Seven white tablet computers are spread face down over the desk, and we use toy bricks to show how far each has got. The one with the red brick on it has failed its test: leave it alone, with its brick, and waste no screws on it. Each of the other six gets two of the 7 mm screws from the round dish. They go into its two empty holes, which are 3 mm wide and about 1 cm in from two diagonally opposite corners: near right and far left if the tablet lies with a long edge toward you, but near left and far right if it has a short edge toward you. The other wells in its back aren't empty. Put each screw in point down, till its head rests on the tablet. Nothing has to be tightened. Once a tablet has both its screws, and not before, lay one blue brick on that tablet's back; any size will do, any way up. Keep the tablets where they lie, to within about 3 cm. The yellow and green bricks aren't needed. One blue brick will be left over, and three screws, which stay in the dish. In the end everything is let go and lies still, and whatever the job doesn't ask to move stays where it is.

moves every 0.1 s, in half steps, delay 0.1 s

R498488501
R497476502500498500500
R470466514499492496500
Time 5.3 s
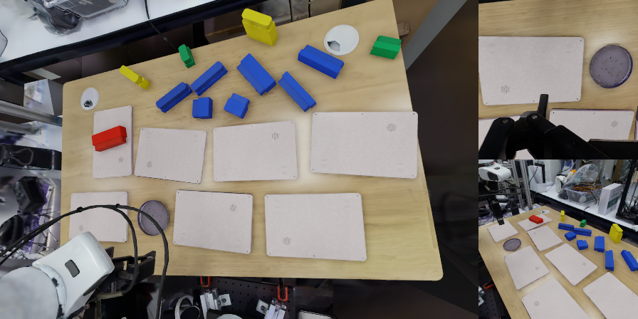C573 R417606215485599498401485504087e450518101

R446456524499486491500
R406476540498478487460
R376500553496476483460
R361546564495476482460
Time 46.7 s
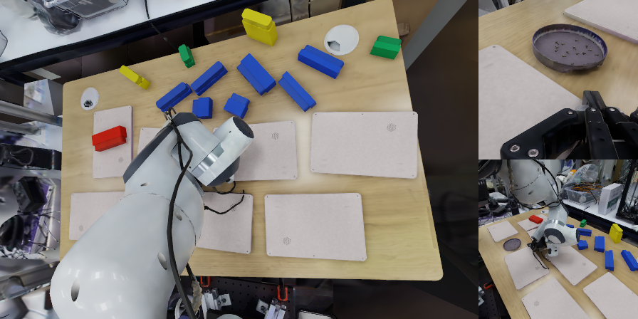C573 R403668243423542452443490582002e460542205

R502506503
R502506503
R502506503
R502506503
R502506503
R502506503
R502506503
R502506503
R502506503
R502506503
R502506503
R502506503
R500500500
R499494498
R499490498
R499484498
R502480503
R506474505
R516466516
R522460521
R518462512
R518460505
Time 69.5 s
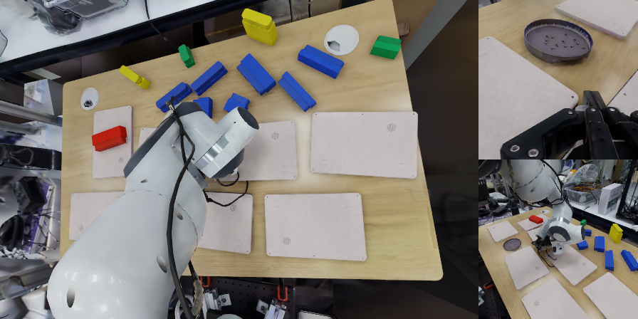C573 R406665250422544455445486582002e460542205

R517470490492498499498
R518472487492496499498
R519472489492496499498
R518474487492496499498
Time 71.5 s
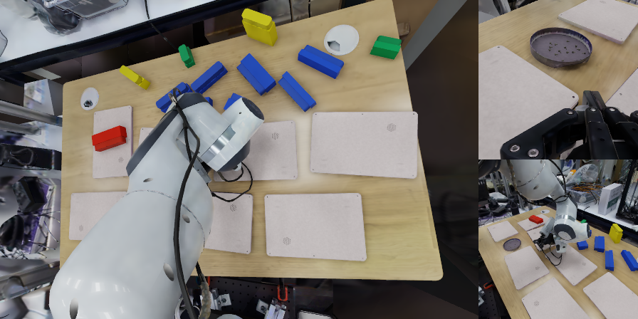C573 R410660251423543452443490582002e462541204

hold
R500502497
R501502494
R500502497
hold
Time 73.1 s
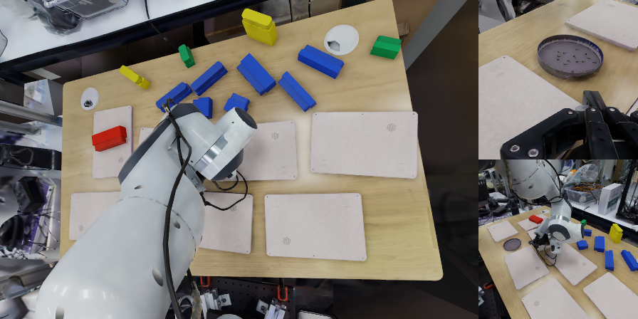C573 R406662243424542450442492581002e460539203

R479520498506504501498
R481518504507504503498
R484518509507504503498
R485520510507504503498
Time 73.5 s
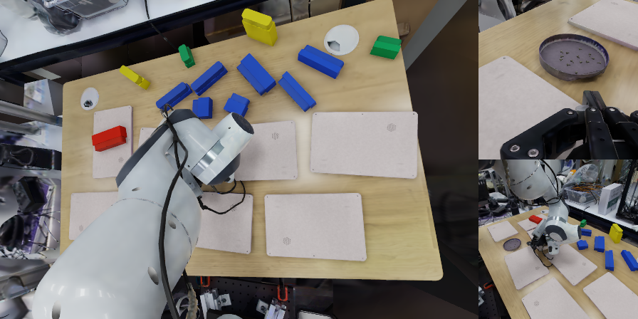C573 R405664242425542450442492581002e460539203

R486520512507504503498
R486520512507504503498
R485520513505504504498
R485520513505504504498
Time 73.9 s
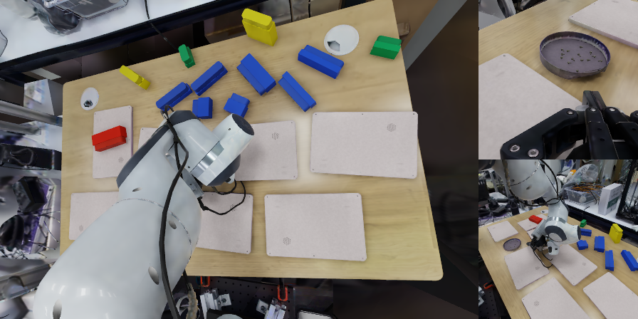C573 R405664241425543450442492581002e460539203

R485520513505504504498
R485522513505504504498
R485522513505504504498
R485522513505504504498
R485522513505504504498
R485522513505504504498
R488520511
R491516509
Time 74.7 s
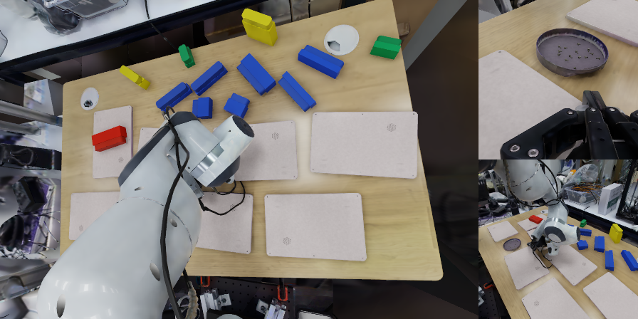C573 R403667242423543452443490582002e460540204

R497510507
R500504507
R503500508
R503498505
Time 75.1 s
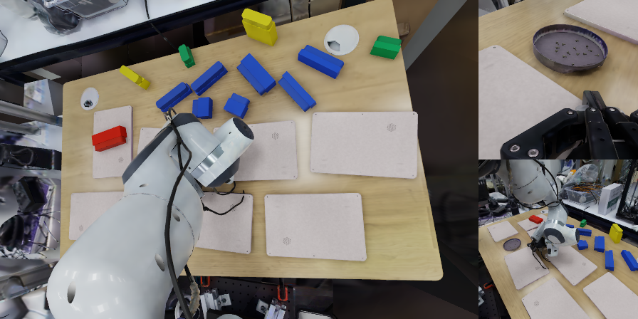C573 R403668243423543453443489582002e460541204

R502500503
hold
hold
hold
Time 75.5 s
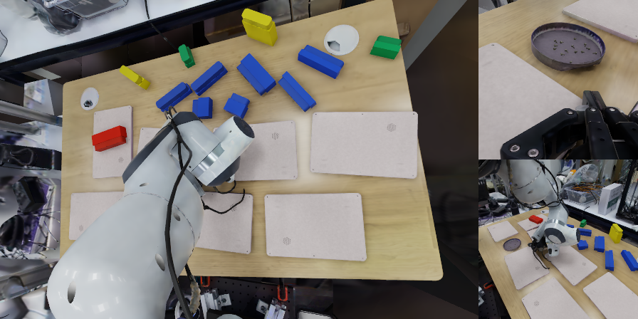C573 R403668243423543453444489582002e460541205

R500502497
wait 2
R500502497
R500504497
R500504497
R499504496
R499506496
R500506497
R500506497
R500506497
R500506497
R500506497
R500506497
R500506497
R500506497
R500506497
R500506497
R500506497
R500506497
R500506497
R500506497
R500506497
R500506497
R500506497
R500500497
R499494498
R499490498
R499486498
R502480503
R506474505
R515466514
R523460523
R523460523
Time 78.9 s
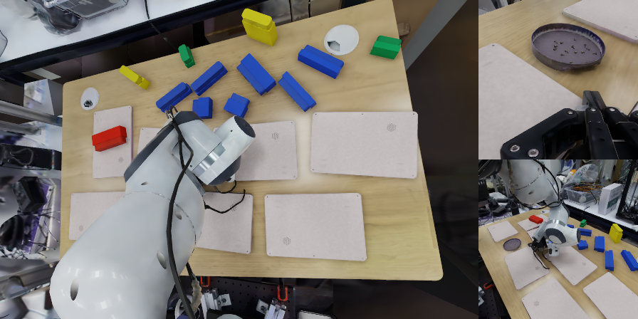C573 R404667245423542453444489582002e460542205

R525460524
R525460522
R524462520
R520466515
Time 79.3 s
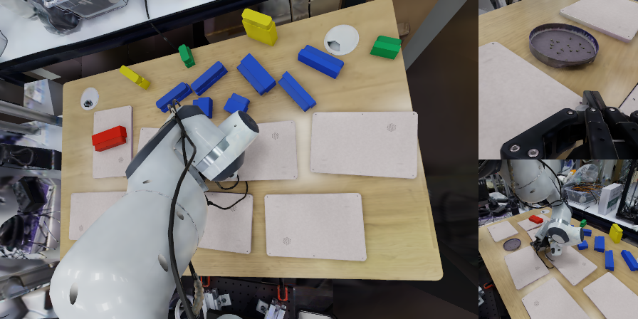C573 R406665247422542453444488582002e460542205

R520466515
R522468514
R523468515
R522468514
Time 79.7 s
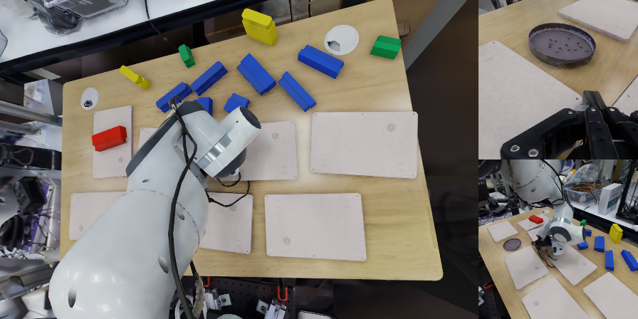C573 R408664249423543453444488582002e460542205

R519470513
R518470512
R517472510
R515474507
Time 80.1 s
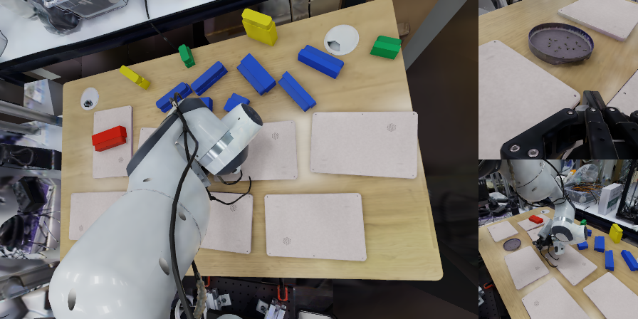C573 R409664250423543453444488582002e461542205

R513476505
R512476504
R511476505
R511476505
R509478506
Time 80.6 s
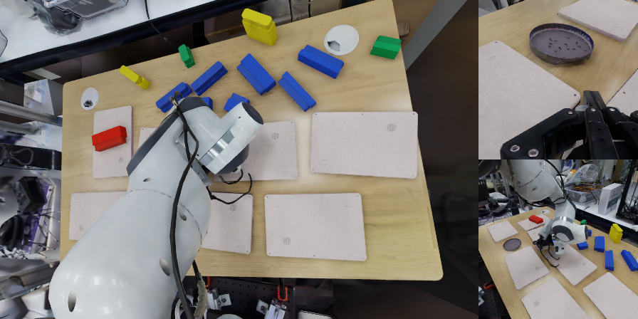C573 R410663250423543453443489582002e461542205

R505482504
R501486502
R498490497
R498494497
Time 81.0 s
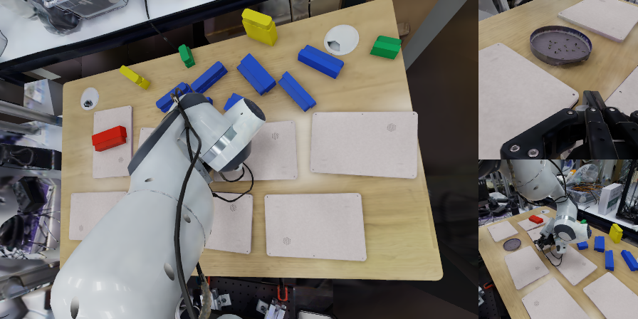C573 R411661251423542452444489582002e462542204

R497498495
R499500496
R501502494
R501502494
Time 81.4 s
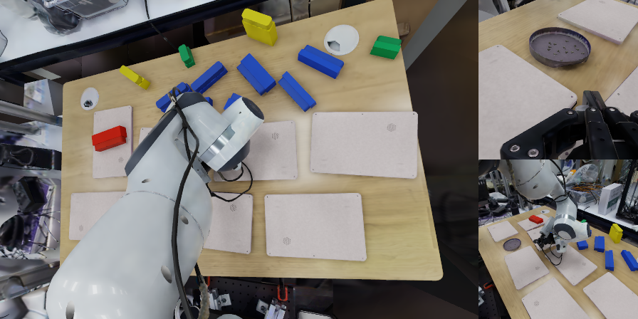C573 R410660251423543452443489582002e462541204

R502502496
hold
hold
hold
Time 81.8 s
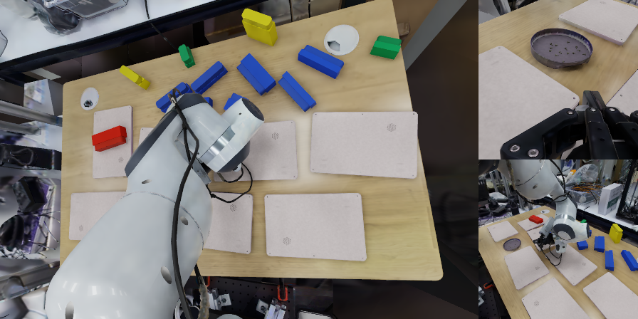C573 R410660250423542452443490582002e462541204

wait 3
R493504493
R484506484
R473508475
R464508469
R460510472
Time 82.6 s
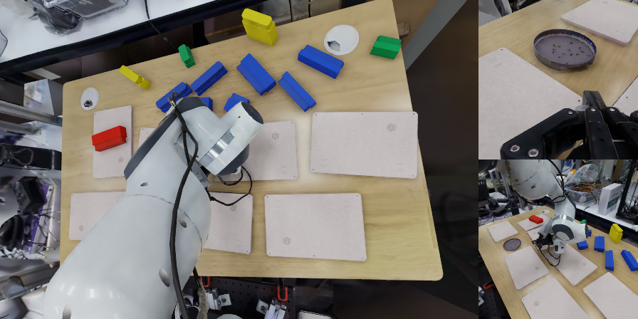C573 R409661247424543451443491582002e461540203

R460510474
R466512483
R470512489
R478512496
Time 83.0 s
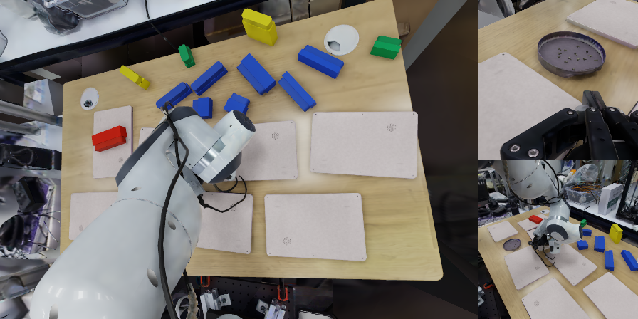C573 R405664243425543450442491581002e460539203

R481512501
R483512504
R484512509
R483512510
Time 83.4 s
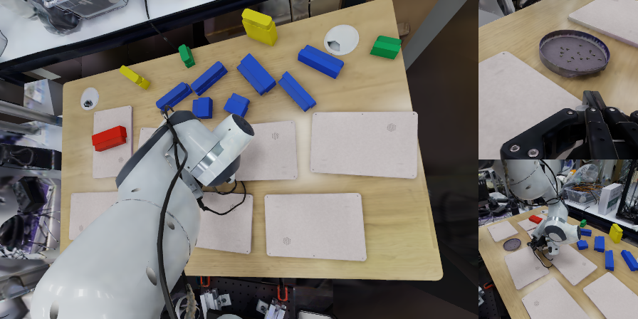C573 R405665242425544451442491581002e460539203

R483512510
R483514510
R483514510
R483514510
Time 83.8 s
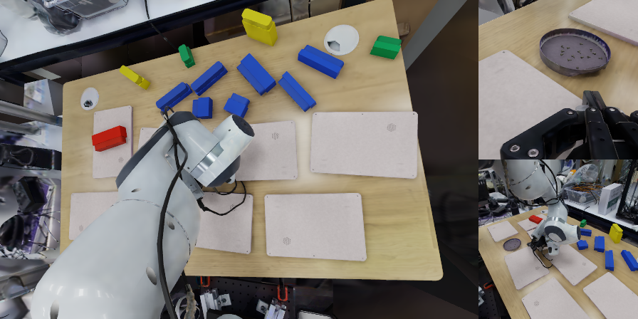C573 R405665242425544451442491581002e459539203

R484514512
R484514512501504504498
R487516509
R490514507
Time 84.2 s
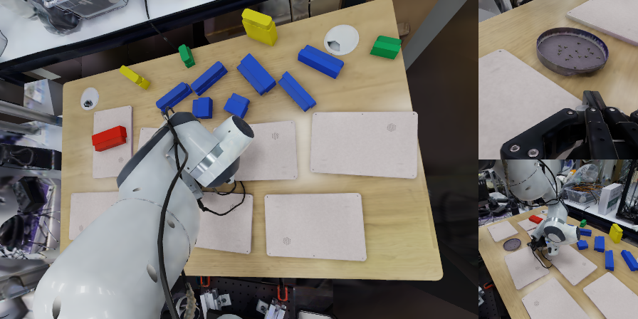C573 R404666242424543452443490582002e459539203

R496510508
R499504508
R500502510
R501502512
